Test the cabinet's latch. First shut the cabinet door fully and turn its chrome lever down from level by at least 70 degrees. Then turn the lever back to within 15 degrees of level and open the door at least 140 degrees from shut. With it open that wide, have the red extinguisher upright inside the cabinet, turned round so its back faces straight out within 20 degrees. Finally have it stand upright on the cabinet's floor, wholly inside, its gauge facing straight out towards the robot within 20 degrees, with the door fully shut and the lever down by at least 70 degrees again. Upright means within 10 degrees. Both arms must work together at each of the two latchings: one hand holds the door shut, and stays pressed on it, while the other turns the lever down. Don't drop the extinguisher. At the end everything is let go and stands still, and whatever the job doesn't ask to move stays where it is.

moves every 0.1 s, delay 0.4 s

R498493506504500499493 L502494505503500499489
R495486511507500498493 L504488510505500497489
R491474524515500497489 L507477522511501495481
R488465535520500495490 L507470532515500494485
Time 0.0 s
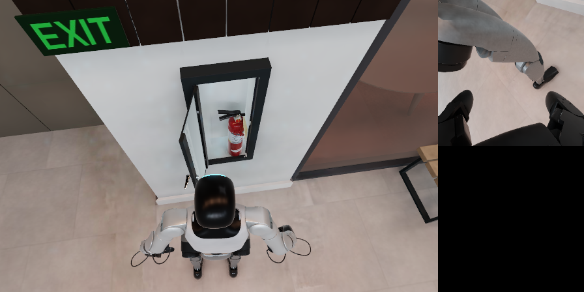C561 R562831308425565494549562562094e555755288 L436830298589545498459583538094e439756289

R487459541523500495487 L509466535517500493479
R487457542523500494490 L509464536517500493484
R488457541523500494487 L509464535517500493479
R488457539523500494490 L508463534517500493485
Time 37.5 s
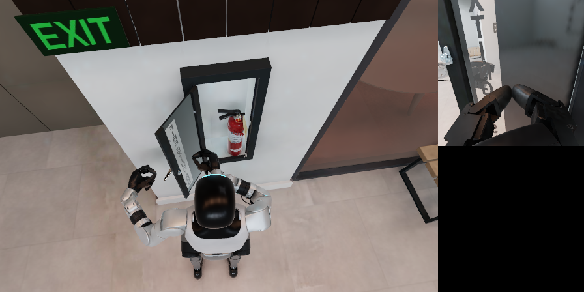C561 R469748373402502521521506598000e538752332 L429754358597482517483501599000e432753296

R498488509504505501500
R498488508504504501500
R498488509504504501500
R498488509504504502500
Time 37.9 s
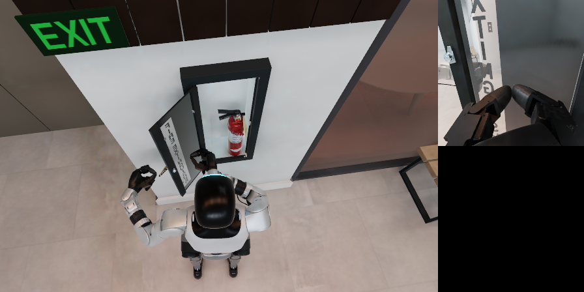C561 R467747374403502525525506597000e535752333 L429754358597482517483501599000e432753296

R499488508504504502500
R499487508504504502500
R499487507504504502500
R499487508504503502500
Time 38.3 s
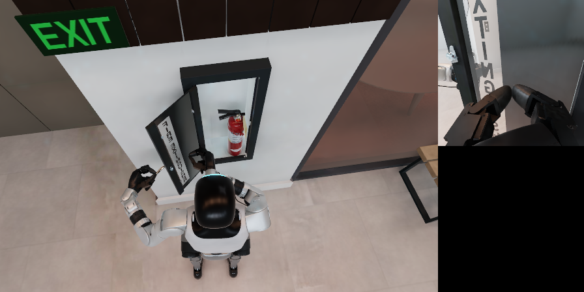C561 R466747375404503527527505596000e533752333 L429754358597482517483501599000e432753296

R499487507504503502500
R499487507504503502500e491501499
R499487507504504502500e490501498
R500487508503504502500
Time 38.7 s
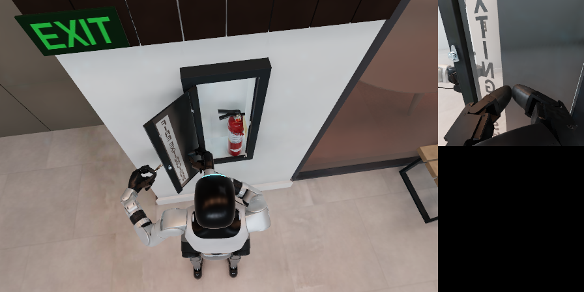C561 R465747375404503529529505596000e531752333 L429754358597482517483501599000e432753296

R501488509503504501500
R500488508503503501500
R500488508504504501500
R500488507504504502500
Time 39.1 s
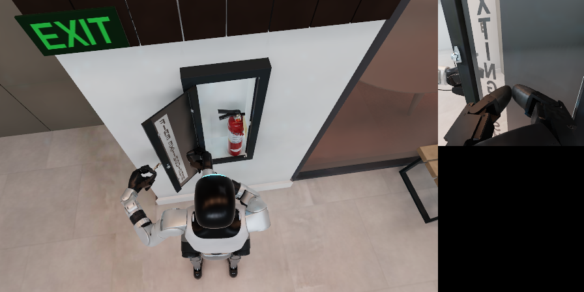C561 R464747376405502530530505595000e529753332 L429754358597482517483501599000e432753296

R501488507504503502500
R501488506503503502500
R501488506503502502500e495500500
R501488506503502502500e496500500
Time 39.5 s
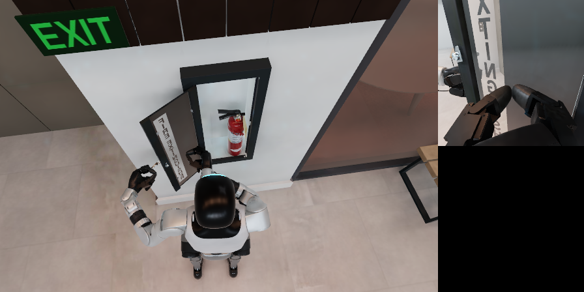C561 R463747376405503532532505595000e528753332 L429754358597482517483501599000e432753296

R502488506504502502500
R502491504503501501500
R501494502
R500496501
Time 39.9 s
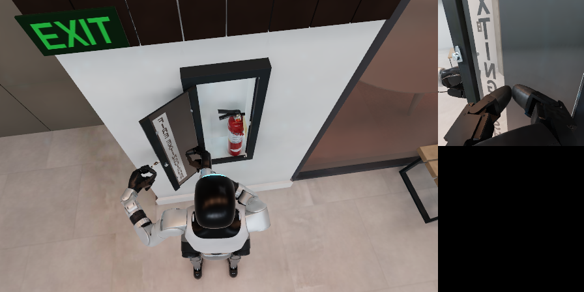C561 R463746377406502533533504594000e527753332 L429754358597482517483501599000e432753296

R500497500
hold
hold
hold
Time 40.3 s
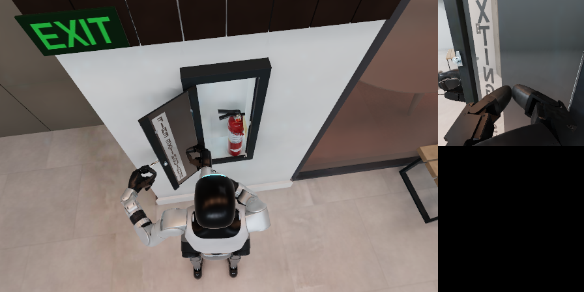C561 R464744378406500534534503594000e527753332 L429754358597482517483501599000e432753296

hold
R505501500500502499500 L503500495
R511502501499503499500 L505500490
R515502501499504499500 L507499486
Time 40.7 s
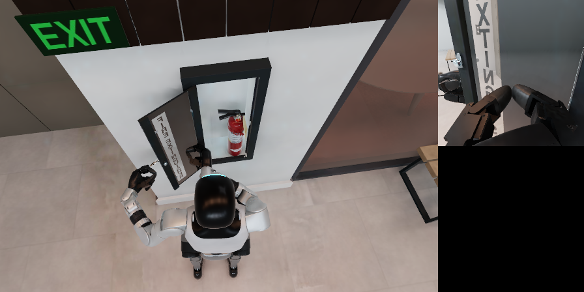C561 R464744378406500534534503594000e527753332 L429754358597482517483501599000e432753295

R517503501498504499500 L508498486500500501500
R516503500498504499500 L508497486
R516504500497504498500e503507491 L508497487
R516504500497504498500e502508489 L508498486
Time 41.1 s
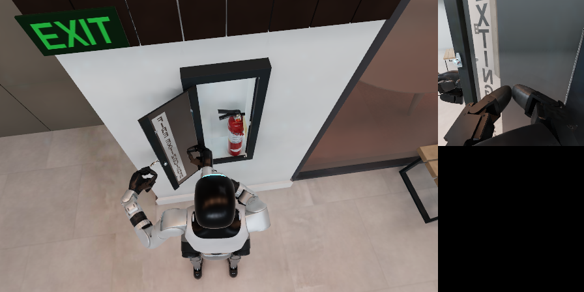C561 R467744378407501536536502593000e528753332 L431755355597483517483501599000e433753293

R517503501498505498500 L508498486
R517502501499504498500 L507498486501500501500
R517503501499504498500 L508498486
R517504500498504498500 L509499486
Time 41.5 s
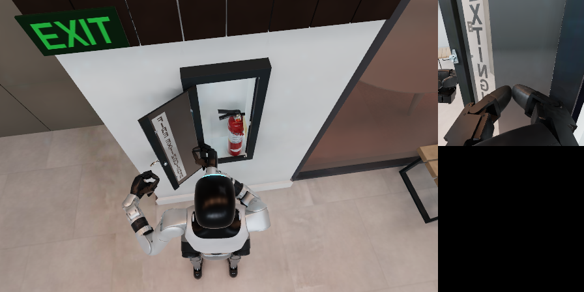C561 R472744379409503541541504591000e531754330 L434754350597484516484502599000e435753287

R515504500498504498500e501506490 L509498487500500501500
R515504500498504498500e499507489 L511498489
R517504501498505498500 L513498490500500502500
R517504501499504498500 L514498491
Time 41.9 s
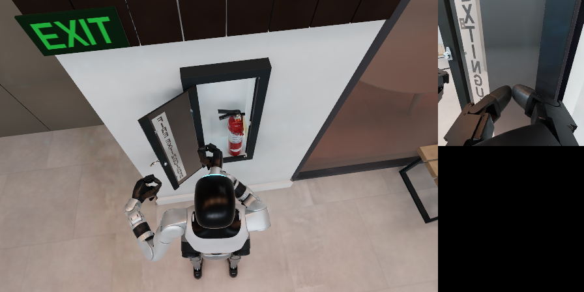C561 R478744380411506546546503589000e532756327 L437754345598485516484502599000e438753282

R516504500498503498500 L515499494500500503500
R516504500498504498500 L517500497499501503500
R515504499498503498500e499505491 L517501498499501504500
R515505499498503499500e498506489 L517501499498501503500
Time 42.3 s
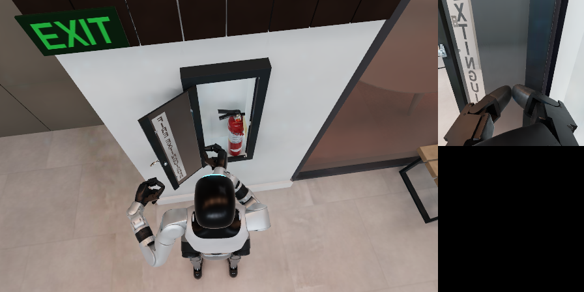C561 R484745380414508551551502586000e533757325 L441753342598488516484500599000e440752278

R517505500498504498500 L518501500498500503500
R517504500498504498500 L518501501498500503500
R516504500498503498500 L518501502498500504500
R515504499498503498500 L517501502498501504500
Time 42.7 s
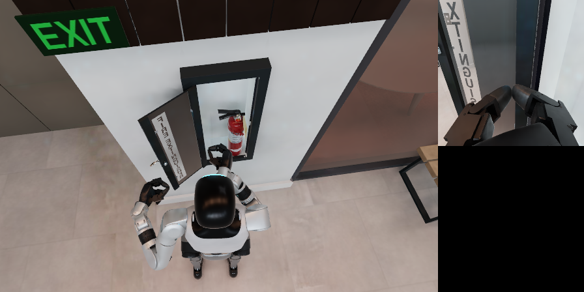C561 R488745381416509554554503584000e534758324 L446752341599491515485499599000e442752276

R514505499498503498500e500503493 L517502502498501503500
R514505499498503499500e499503492 L517502502498500503500
R516505500498503498500 L518502502499500503500
R516504500498503498500 L518501502499500504500
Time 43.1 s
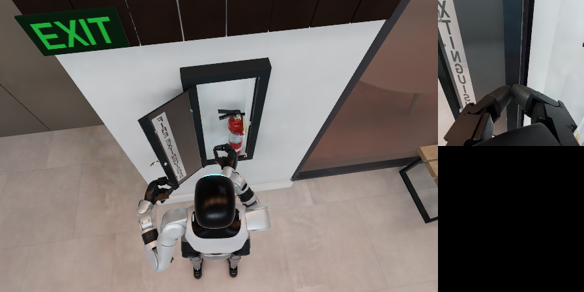C561 R494745382420511558559502581000e534759322 L452751343599496514486499599000e443752275

R515504499498502499500 L517501503498500504500
R514504499498502500500 L517501504498500504500
R513504499498501500500 L517501504498500503500
R513504499498502499500 L517500506499500503500
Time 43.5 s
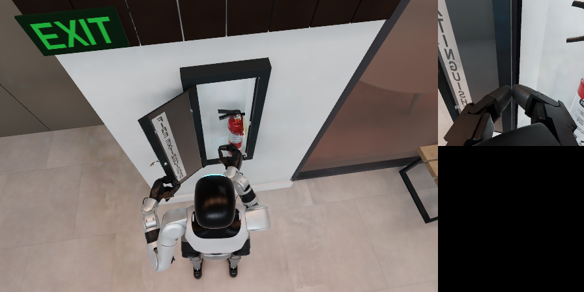C561 R501745382423513562563502578000e535760320 L458750344599501513487499599000e444753275

R514505499498502499500 L517500507499500504500
R514505499 L516500507498500504500e493501508
R514504499498501500500e503501496 L515501507498500504500e492500508
R514504499497501500500e502501496 L516500508498500503500
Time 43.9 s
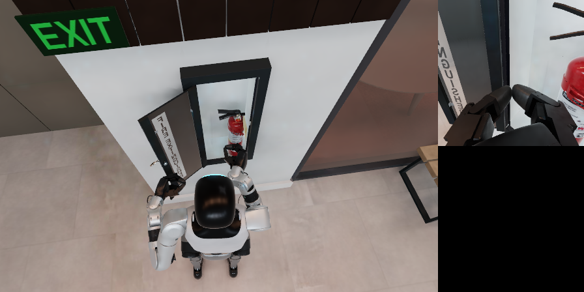C561 R505745383425513565566502575000e537760320 L463750346599505513487500599000e444753276

R515504500497503499500 L516499508499500502500
R516504500498503498500 L516500508498500503500
R515504500 L515501508498499503500
R514505500498501500500 L514501508498499504500
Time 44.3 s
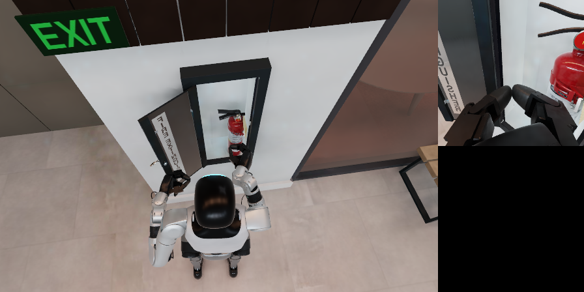C561 R510745383427514566567503574000e539760319 L468749349598511514486499599000e442754280

R513505500498501500500 L514501508498499504500
R514505499498502500500 L515501509498500504500
R515505499498502499500 L514501509498499504500e497502520
R514504500498502500500 L514501509498499504500e497502520
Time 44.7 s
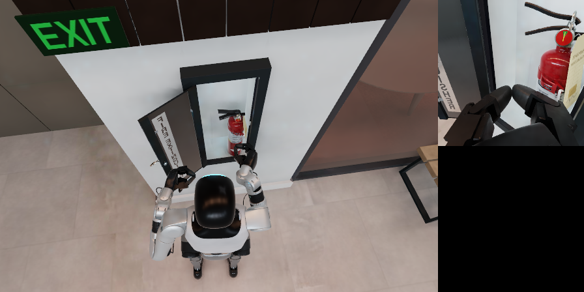C561 R517745385430516570571502571000e541760318 L473748353598514514486499599000e441756286

R514503500498502500500 L516501507498500503500
R514504500497502500500 L516501507498500502500
R514505500497502500500 L515501508498500503514
R515506500497501499500 L515500508498500503508
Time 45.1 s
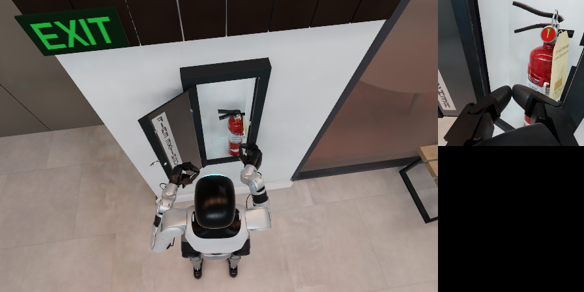C561 R523745385433516573574502567000e543759318 L477747357597521515485499599000e440758295

R515506500498501499500 L515501508498500504506
R515506500498502500500 L515501508497499504513
R515505500498502500500 L514501509498499504513
R515504501498502500500 L513502510498499504511e507498522
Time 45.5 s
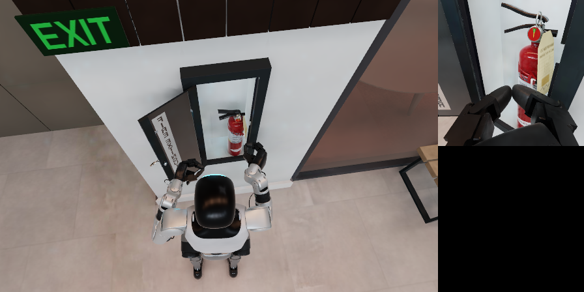C561 R527745386435517574576502565000e545759317 L482746360596524514485499599001e441758302

R515504500498502500500 L513503510498498505518
R515505500498502500500 L516502509497499504516
R516504500498503500500 L515502509497499504513
R516504501498503500500 L514503510497499505520
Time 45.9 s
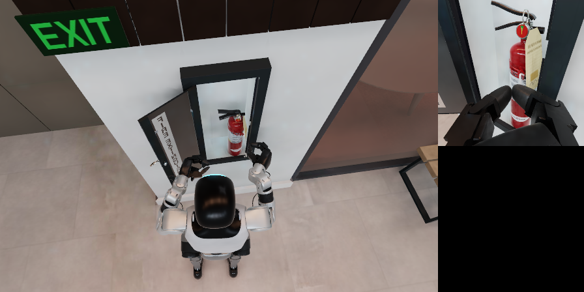C561 R533746387438518576578502563000e548758317 L486745364595529516484499599007e444759310

R516504501498502500500 L514502510498498506518
R516504501498502500500 L514502511498498506514
R510504500 L513502512498497506520
R505504499 L513502512498497506518
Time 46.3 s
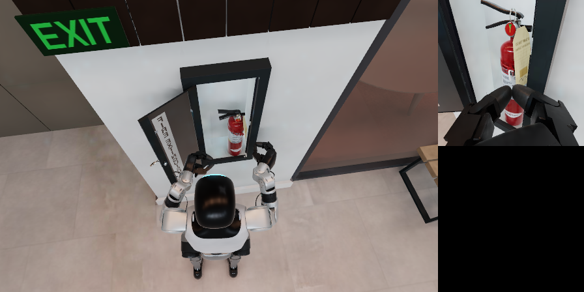C561 R539746387441518579580502560000e550757316 L491745368593534516483500599021e448757319

R502504499 L512502512499496506514
R501504499 L513501511498497506520
R501504499 L516501509498498505517
R501504499 L517500508497499504514
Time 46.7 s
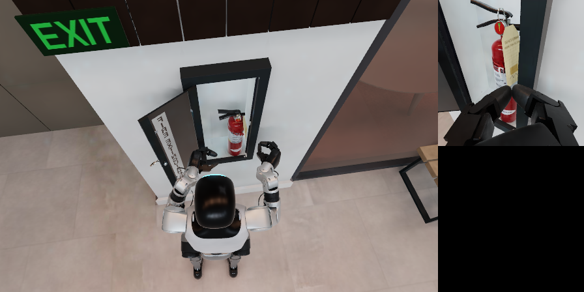C561 R542746388443519580581502558000e551757316 L495744373590540519479500598034e452755325

R500503499 L515500510497498505520
R499502499 L516500510498499505518
L515501510498498505514
L515501510499497504520
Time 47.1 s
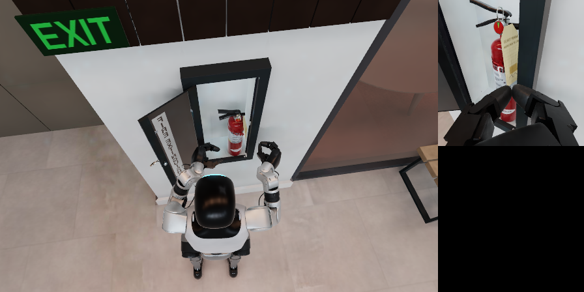C561 R542746388443519580581503558000e551757316 L498744376586545523475499597044e455752330

L515500511499497504518
L513501512499497505514
L511500515500496504520e508488511
L511500515501495503517e506488510
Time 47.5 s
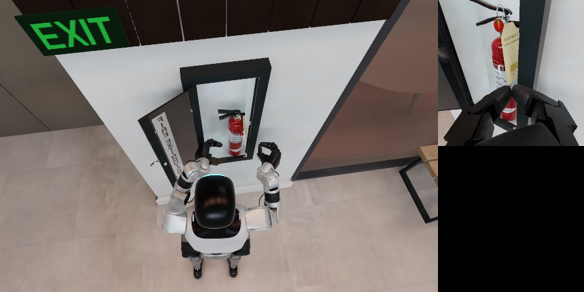C561 R542747388442520579581503558000e552757316 L502744381583550524472500596057e458749335

L513500513500496502513
L513501513500496501519
L512500514501495500517
L510500515502494500513
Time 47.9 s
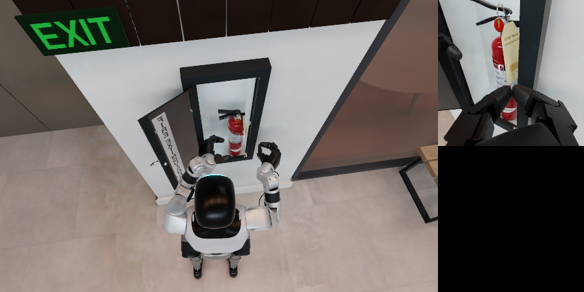C561 R542747388442520579581503558000e552757316 L504744386579554528467500594072e462746338

L509499515502494499511
L508499514503495499509
L507499513503495499507
L507498511503496499506
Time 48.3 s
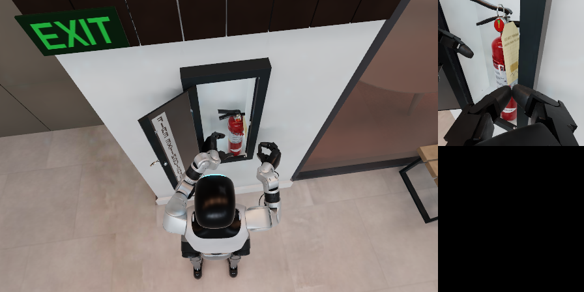C561 R542747388442520579581503558000e552757316 L507745390578554532461501592084e464743340

L507497510503496498505
L506497510504497498505
L506496509504497498505
L506496508505498498500
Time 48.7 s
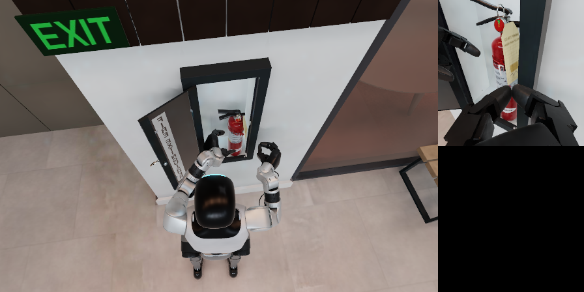C561 R542747388442520579581503558000e552757316 L508746395576552538454502589088e466742340

L505496508504498499500
L506495506504498499500
L505496505504498500500
L505495504504499499500
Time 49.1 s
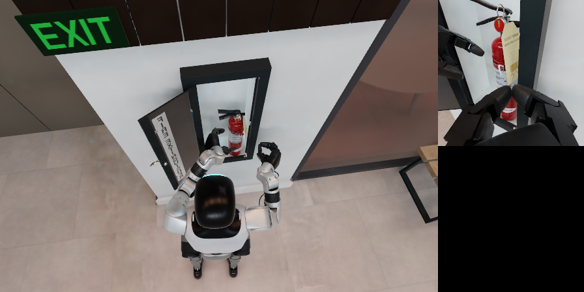C561 R542747388442520579581503558000e552757316 L509747398576549542451502587089e467742340

L505496505504499499500
L505496504504499499500
L505496504504499499500
L505495503503500499500
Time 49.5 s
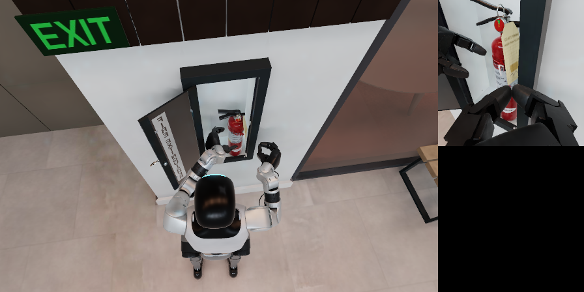C561 R542747388442520579581503558000e552757316 L509747400576547545448502585089e467741340

L505497502
L505496502503500500500
L506495503504499500500
L506495503504499500500
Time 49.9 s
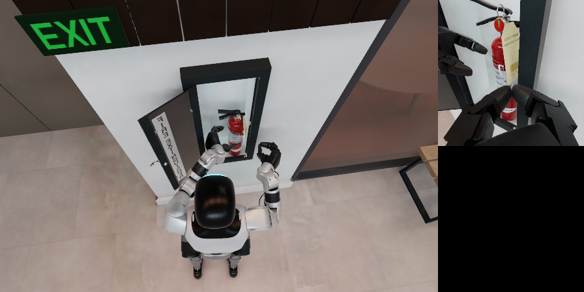C561 R542747388442520579581503558000e552757316 L508747401576544548446502584089e467741340

L505495503503500500500
L505495503504500500500
L506494502504500500500
L506494502504500500500
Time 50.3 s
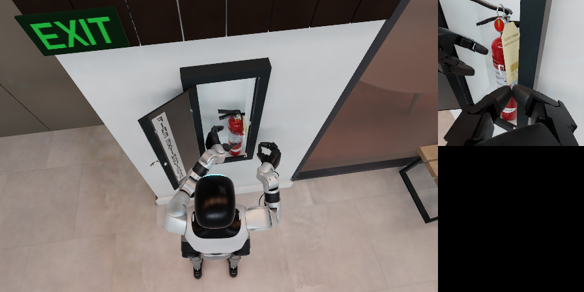C561 R542747388442520579581503558000e552757316 L508748402576543549445502583089e468741340

L506495502503500500500
L506495502503500500500
L506495502503501500500
L506494501504501500500
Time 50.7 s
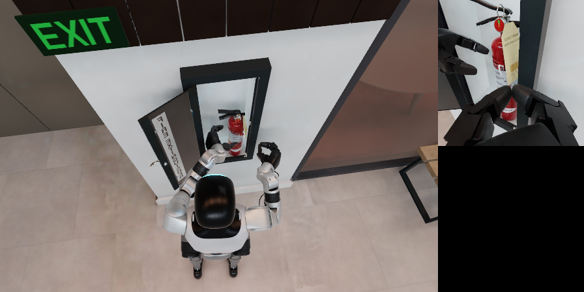C561 R542747388442520579581503558000e552757316 L508748404576541551443502582089e468741340

L506493500504501501500
L506493500503501501500
L506494499503501501500
L504496499
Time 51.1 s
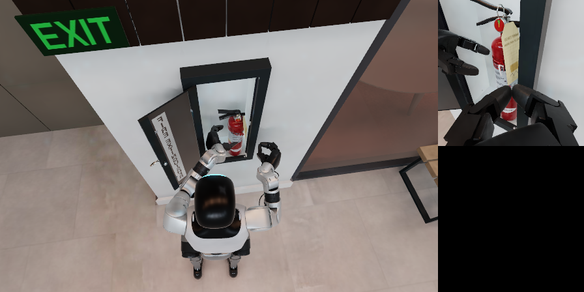C561 R542747388442520579581503558000e552757316 L508748404576540552443503582089e469741340

L502498500
L502498500
hold
hold
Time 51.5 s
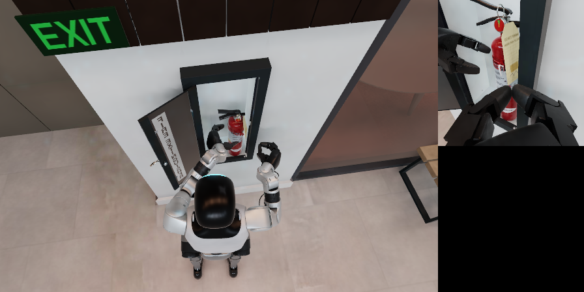C561 R542747388442520579581503558000e552757316 L509747404576539552443500582089e469741340

hold
L501499505501502498500
L501498511503504496500
L502499514504506494500
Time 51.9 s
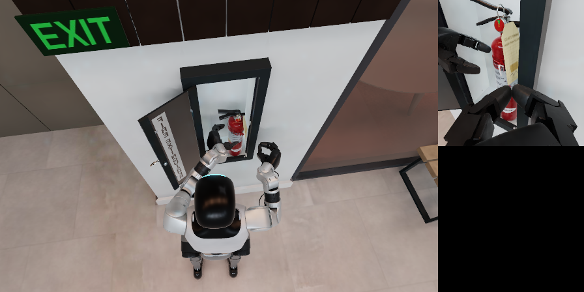C561 R542747388442520579581503558000e552757316 L510747404576539552444500583089e469741341

L501499516504506494500
L503499515504506494500
L504499515504505495500
L506500514504504495500
L508500513504504495500
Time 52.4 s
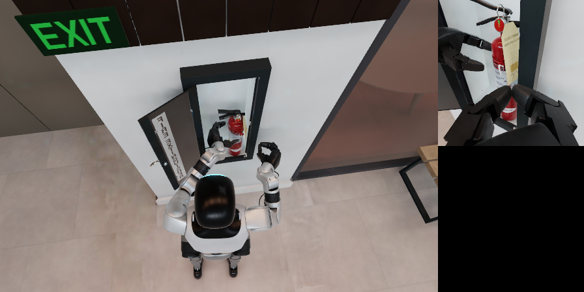C561 R542747388442520579581503558000e552757316 L510746408581533549449500586089e469739342

L507500510503503496500
L504500508502502498500
L504500506501502498500
L504500506501501498500
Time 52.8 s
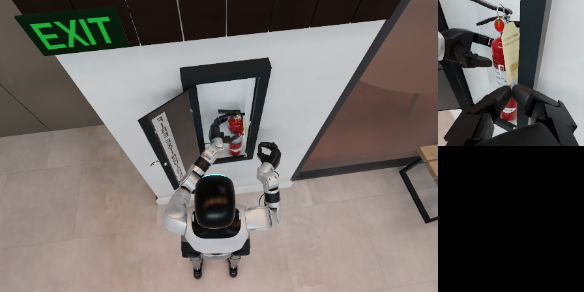C561 R542747388442520579581503558000e552757316 L513745413586525545454499589089e470736343

L501501504501500498460
L498501502500500499460
L498500501500500499470
L500499500500501500482
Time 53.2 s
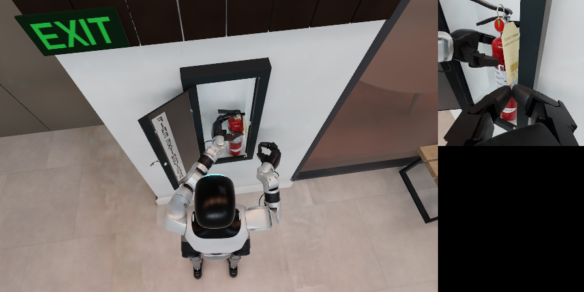C561 R542747388442520579581503558000e552757316 L516745415588522543456498590086e474732344

L500499500500500500482
L500499500500500500482
L499499500500497500490
L499499500500494499490
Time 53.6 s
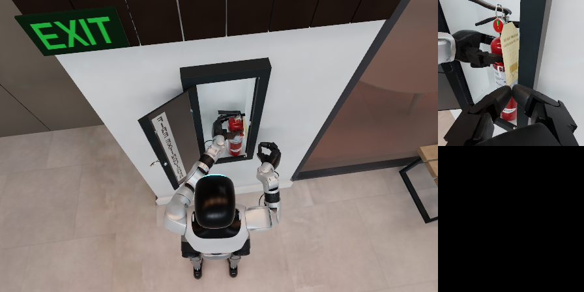C561 R542747388442520579581503558000e552757316 L515746416587521544456498590071e475731344

L498499499501489499490
L497499499501486499490
L496498499501484499490
L495498500500483499490
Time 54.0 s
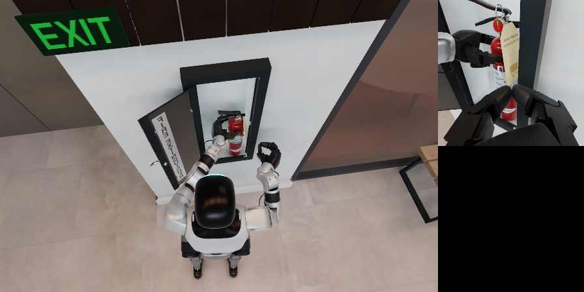C561 R542747388442520579581503558000e552757316 L515746415586521547453497588071e476732344

L495498501500485499490
L495498501501488499490
L494498502501496499490
L494498502501502499490
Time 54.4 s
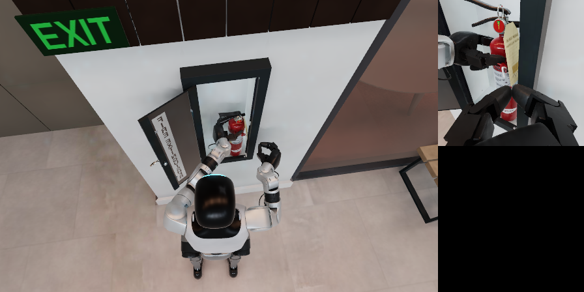C561 R542747388442520579581503558000e552757316 L515746414577521560439497579071e478733342

L494498503500509500490
L494499503500512501490
L494499502500514501490
L493499502501514501490
